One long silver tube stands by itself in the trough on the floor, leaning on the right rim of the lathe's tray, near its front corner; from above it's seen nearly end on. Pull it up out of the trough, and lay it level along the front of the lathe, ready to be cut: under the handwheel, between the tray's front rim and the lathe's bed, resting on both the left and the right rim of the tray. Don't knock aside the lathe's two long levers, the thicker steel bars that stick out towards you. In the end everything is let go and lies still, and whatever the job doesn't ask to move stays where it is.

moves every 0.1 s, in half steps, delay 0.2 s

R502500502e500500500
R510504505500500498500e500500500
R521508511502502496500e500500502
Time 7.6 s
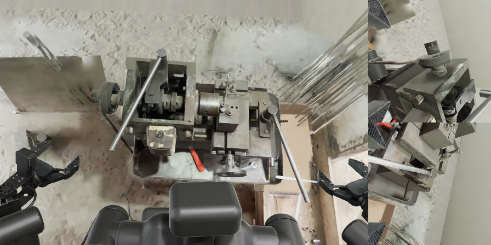C571 R624729300475559577595499532108e603735196 L406728313535557574590502456109e407725199

R533512518502502496500e502500502
R543518523504502494500e504500504
R552524527504504492500e502502504
R558534530504506492500e504502506
R562540534505504490500e506502506
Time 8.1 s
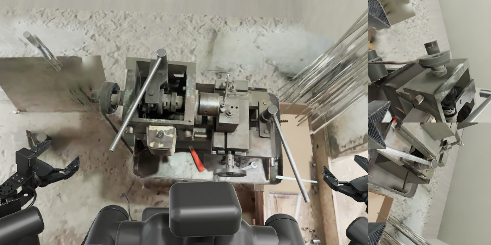C571 R633732305480558579595492529108e604735197 L406728313535557574590502456109e407725199

R566548536503504488500e505500508
R568556538503506486500e507500508
R566564538503504486500e505502508
R564576536503504486500e505502508
R560584534503504484500e504502508
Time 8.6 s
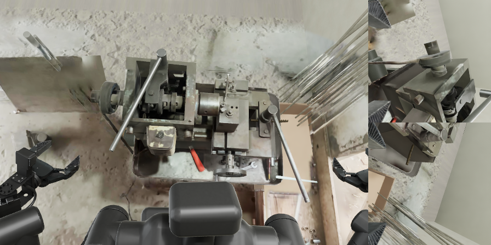C571 R650744314491556582595479524108e605735198 L406728313535557574590502456109e407725199

R552592529503502484500e504502508
R545600525501500484500e505502508
R535606520501500484500e505502508
R521610515501498484500e504502508
R508612506501496484500e504502508
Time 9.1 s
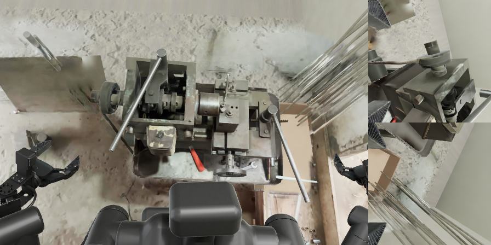C571 R664765322502553585590462521108e606736200 L406728313535557574590502456109e407725199

R496612500501494484500e504502508
R483612491501490486500e504502508
R471612482501488488500e504502508
R462606474501488490500e504502506
R450598467500486492500e502502506
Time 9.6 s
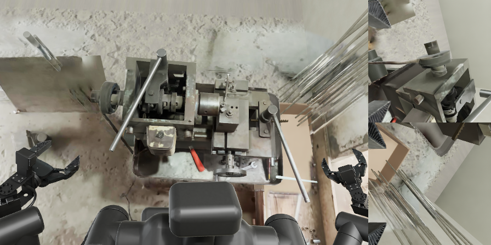C571 R663791322505549587582448525108e607736202 L406728313535557574590502456109e407725199

R444590461502486492500e502502504
R439584452502486496500e502502504
R433574446502484498500e502502504
R433562442502484500500e502500504
R435554442502486502500e502500504
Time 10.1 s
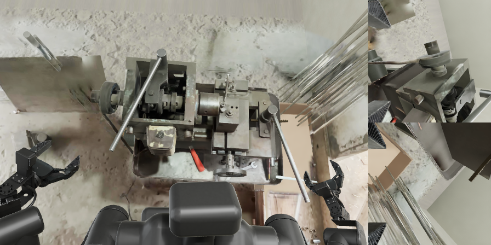C571 R648812312496546589575442533108e607737203 L406728313535557574590502456109e407725199

R438546440500488504500e502500502
R441536442500488506500e500500502
R447528443502488506500e502500502
R457522447502492504500e502500504
R465516456500492504500e500500500
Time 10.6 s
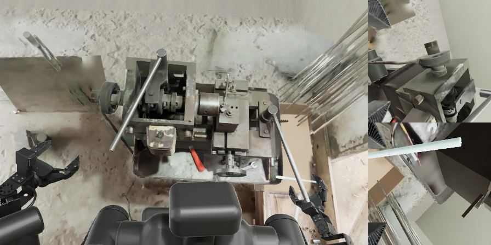C571 R633821298484543589573444540108e607737204 L406728313535557574590502456109e407725199

R470510464500494504500e500500500
R482508473500496504500e500500500
R487504483e500500500
R496504494e500498498
hold
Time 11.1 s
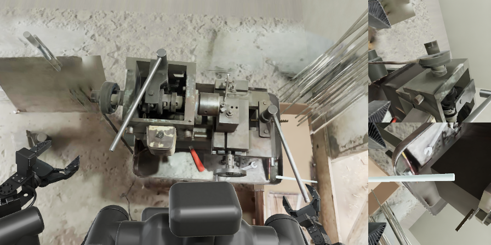C571 R627823290479542589573446542108e607737204 L406728313535557574590502456109e407725199

hold
hold
hold
R490500505500500500460
R479502511500500500460
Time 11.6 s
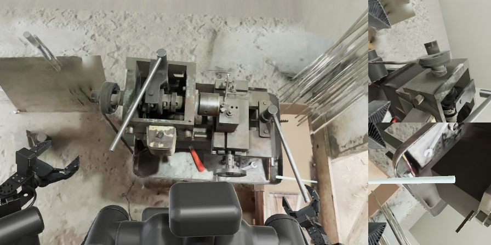C571 R626823290479541589572446543108e607737204 L406728313535557574590502456109e407725199

R473502512500500500460
R477502511500500500474
R479502515500500500481
R481506519500500500488
R479506521500500500492
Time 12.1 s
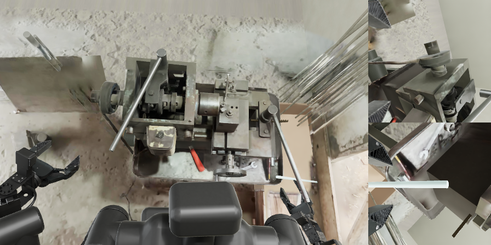C571 R621824294479542588572446543061e605737202 L406728313535557574590502456109e407725199

R483504517
R487506519500500502491
R491512521500500502491
R493512524500500500493
R494512526500500500492
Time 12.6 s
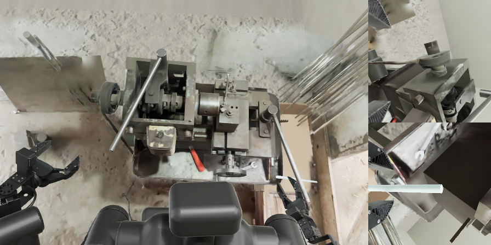C571 R618825298479542588572446543047e604739202 L406728313535557574590502456109e407725199

R496512526500500500493
R497508518500500500460
R498504506500500500460
R498502500500500500470
R500502500500502500488
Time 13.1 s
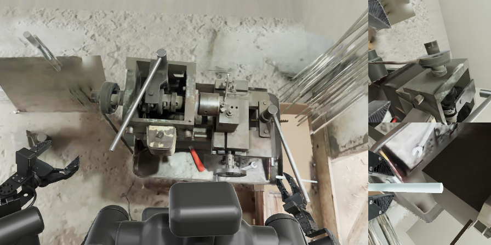C571 R617827303479542588572446543013e603741206 L406728313535557574590502456109e407725199

R502500500500502500488
R502500500500500500488
R494486504500504500490
R485470509500510500490
R475456511502514500490
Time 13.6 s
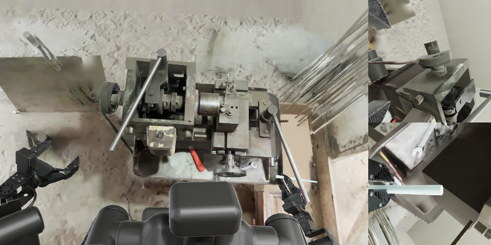C571 R616827303480542588573446542013e601740203 L406728313535557574590502456109e407725199

R471452508504514500490
R467446510506516498490
R465442512506518496490
R459442512506518494490
R455442511508518493490
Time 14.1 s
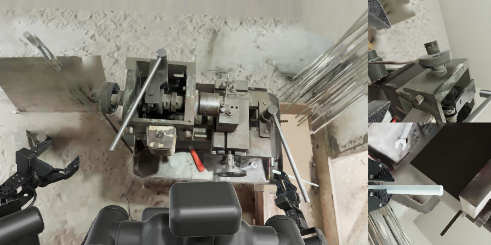C571 R609816307493540591577444530013e593736190 L406728313535557574590502456109e407725199

R451444511509516491490e474474462
R445446509506512492490e492470467
R438452504502504492490
R440454502502504492490
R446458501500502492490e501478480
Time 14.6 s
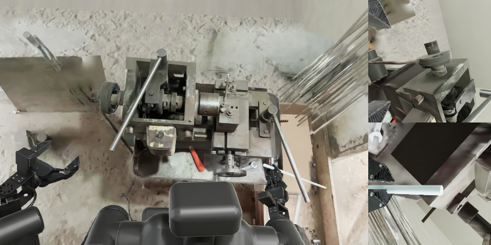C571 R597803310507535593575436518013e585732181 L406728313535557574590502456109e407725199

R448460501500502492490e519476485
R464476500
R482490501
hold
hold
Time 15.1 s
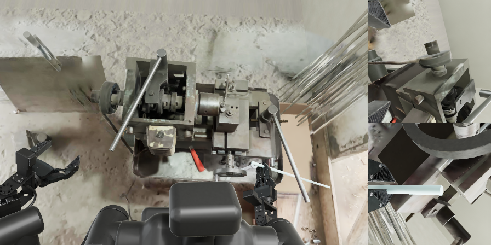C571 R588796310511534593572432517013e583728177 L406728313535557574590502456109e407725199

hold
R500510500498498494490
R500524500497496490490
R500532500497496488490e533508518
R500530502499498488490e537508520
R496530504497496488490
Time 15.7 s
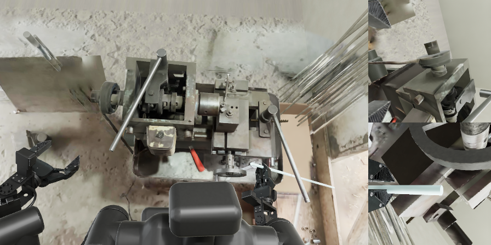C571 R588800309512535593567429519013e585729178 L406728313535557574590502456109e407725199

R494530504497496488490
R498516504498498494490
R502516504498498494490
R506524502497496490490e517508517
R508530502497498486490e519510519
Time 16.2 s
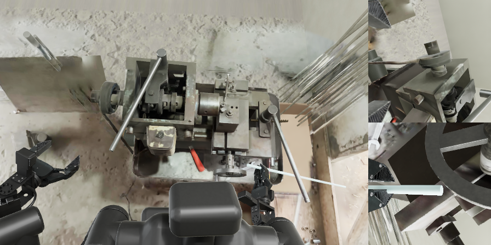C571 R588805310512536592561424522013e589731182 L406728313535557574590502456109e407725199

R506528504497498486490
R504528506497496488490
R506526504497496488490
R506528504497498486490
R502528504499498484490
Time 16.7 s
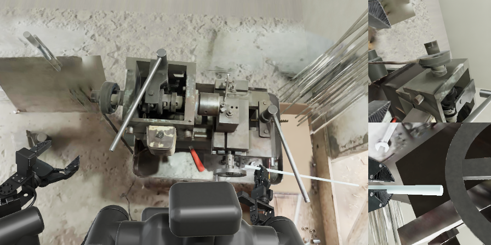C571 R590813310514538591551418526013e591734186 L406728313535557574590502456109e407725199

R502530504499498484490
R502530504497498484490
R500524504497500488490
R492520504499500486490
R486522503501500482490
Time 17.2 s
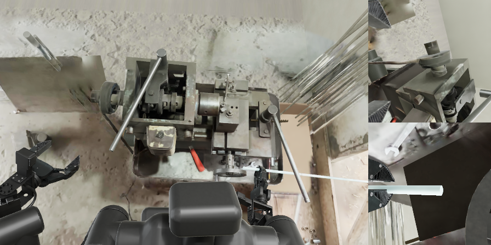C571 R590820310518538591539413529013e590738190 L406728313535557574590502456109e407725199

R482524501499500480490
R482524503499498482490e491520523
R478518503501498486490e495516522
R472514502499498488490
R468512502499500490490
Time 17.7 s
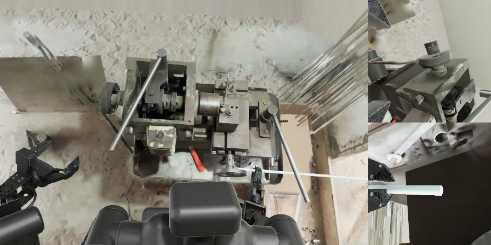C571 R587825310523535591524407530013e586742193 L406728313535557574590502456109e407725199

R468512502499500490490
R468512502499498490490e491514519
R468512500501498490490e495514522
R474510502500498492490
R474506502
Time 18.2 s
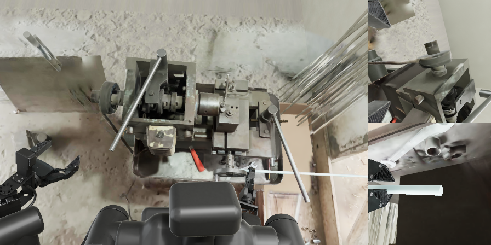C571 R580828310526533591514406530013e582746197 L406728313535557574590502456109e407725199

R470502502498500498490
R466502502
R466502502498498500490e501508514
R468504502e507508516
R464504504496498498490
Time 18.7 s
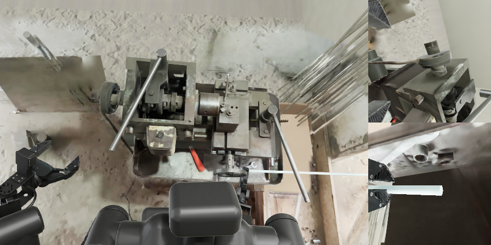C571 R574828311527533590512406531013e579748199 L406728313535557574590502456109e407725199

R462502504
R464502502
R468504502498498500490e499508514
R468504502e503508516
R464504504496496500490
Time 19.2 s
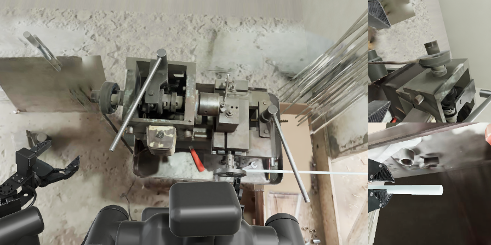C571 R567828311527535590510406533013e577749201 L406728313535557574590502456109e407725199

R462504502
R464504502496498500490
R464504502
R464504502496498502490e497508520
R466506500e501508522
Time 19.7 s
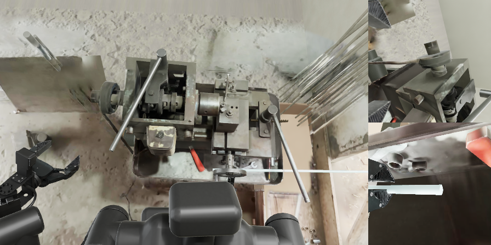C571 R559829312526537589508407536013e576751204 L406728313535557574590502456109e407725199

R462504504496496502490
R460506502
R462506502496496500490
R462506500
R462506502496496502490
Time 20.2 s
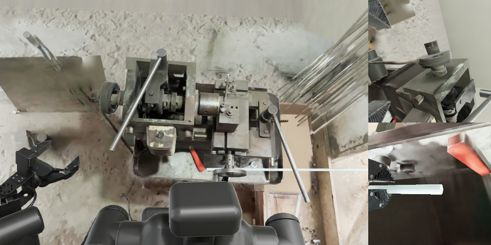C571 R552829312525539589507408538013e575752208 L406728313535557574590502456109e407725199

R462506502e501508524
R464506502498496502490e500510526
R460506504498494502490
R464506502496494502490
R462504502496494502490
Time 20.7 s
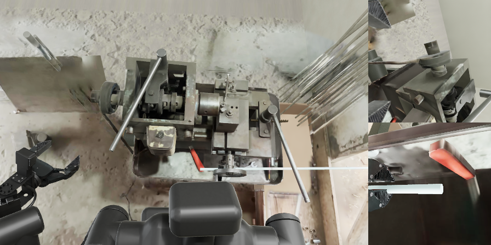C571 R545830313523540589506408540013e573754211 L406728313535557574590502456109e407725199

R462504502498494504490
R462504502498494504490
R462504502498494504490e501506522
R460504502498494504490e500506526
R460504504498492504490
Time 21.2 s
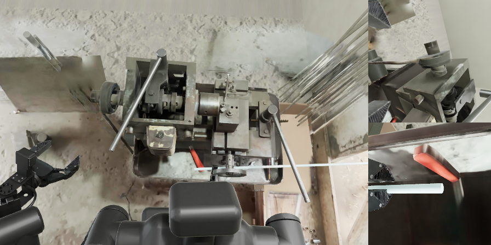C571 R537830313519542589506409541013e571755214 L406728313535557574590502456109e407725199

R464502502498494502490
R464504502498494504490
R460502502498492506490
R462504502496492506490
R462504502496492504490e505504522
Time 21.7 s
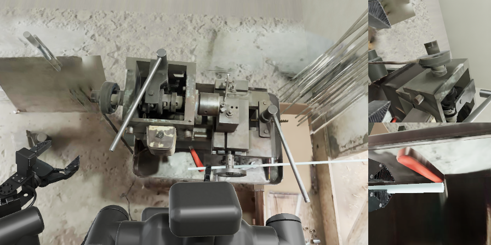C571 R530830314513543589506410543013e571756217 L406728313535557574590502456109e407725199

R462502504496492504490e504506526
R460500506496492506490
R462500504498492506490
R464502502498492506490
R464502500494492506490
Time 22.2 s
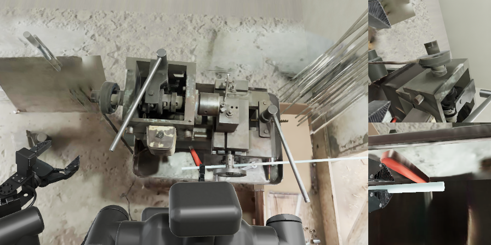C571 R522830315507546589506411545013e571757221 L406728313535557574590502456109e407725199

R462502502492492505490
R462500504494492506490
R464500504494492506490
R462500502494492506490e504504526
R462500502494492506490e504504528
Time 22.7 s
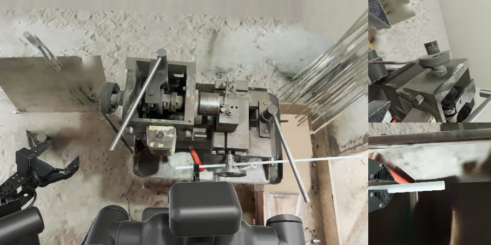C571 R515831316500551586506414551014e571757224 L406728313535557574590502456109e407725199

R462498506494490506490
R472498504496494504490
R472500502496494504490
R466502500492492505490
R462500502492492507490
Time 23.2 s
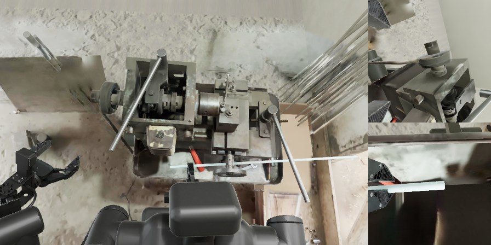C571 R508831316493555583506417555013e572757229 L406728313535557574590502456109e407725199

R464498504492492507490
R464502502492492505490
R464500504492492505490
R470500502494492506490e505500524
R470498502494492508490
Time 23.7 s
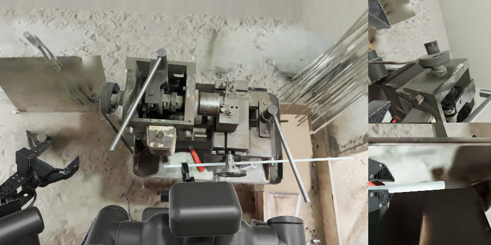C571 R501832317486560579506421561013e572758232 L406728313535557574590502456109e407725199

R468498502494492506490
R466498502494492508490
R462498502492492507490
R464500502492492507490
R462498504492492507490
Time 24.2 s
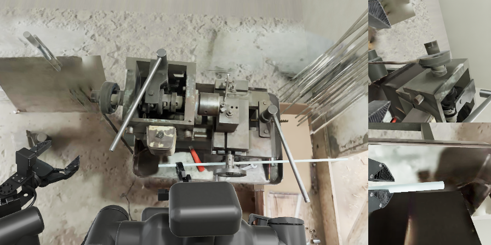C571 R493832317477565573506426567013e573757237 L406728313535557574590502456109e407725199

R470498500494494506490
R472496502496494506490
R468500500494494508490
R464500500491494509490
R464500502491494509490
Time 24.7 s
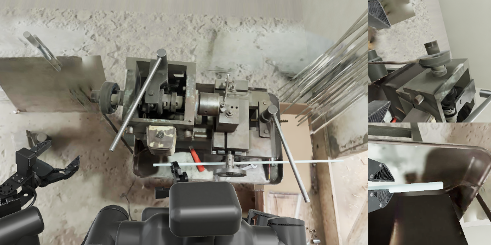C571 R487832318470567568506431572013e573757241 L406728313535557574590502456109e407725199

R464500504492492507490e496498528
R466500504494492508490e496496528
R472496504496494506490
R474498500496496506490
R468498500494494508490
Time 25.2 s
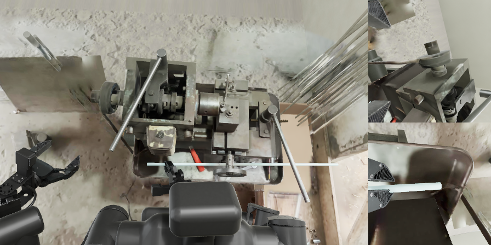C571 R480833318463570561506436577013e572757245 L406728313535557574590502456109e407725199

R466498502494494508490
R468498506494494508490
R466498502494494508490
R468498504494494508490
R468498504494494508490
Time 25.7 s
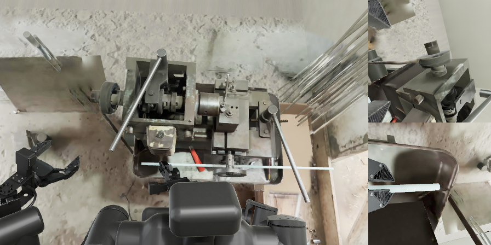C571 R472833318455570555506441580013e570757247 L406728313535557574590502456109e407725199

R468498506496494508490
R468500504496496508490
R468500502496496508490e489496523
R470500502496496508490e490494525
R474498506498494506490
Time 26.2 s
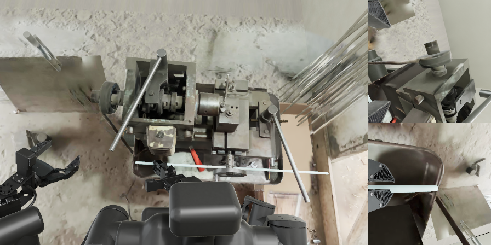C571 R465833318448570549507446584013e568756251 L406728313535557574590502456109e407725199

R476498505498496504490
R476500503498496504490
R476498501498496506490
R482500501
R488500503
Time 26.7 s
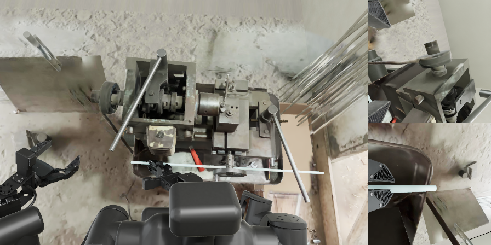C571 R459834318444569546506448585013e565755254 L406728313535557574590502456109e407725199

R486500503498498502490e495494518
R486500503e495494520
R486498503500498502490
R486500499
R486502499498498504490
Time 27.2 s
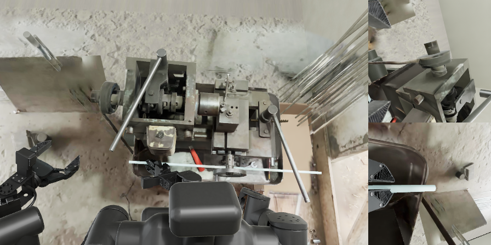C571 R457834319443569544506449586012e564755257 L406728313535557574590502456109e407725199

R486500501
R490500503
R490500501
R490498501e497494516
R492498502500498502490e499494518
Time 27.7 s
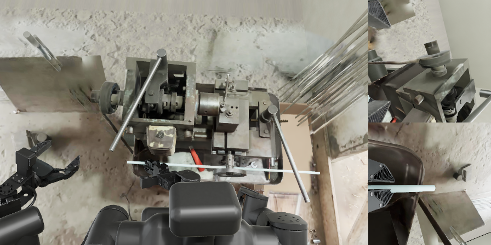C571 R455835319441569543506450587012e562754258 L406728313535557574590502456109e407725199

R492498504
R494502502
R494502500498498502490
R492500500
R492500502
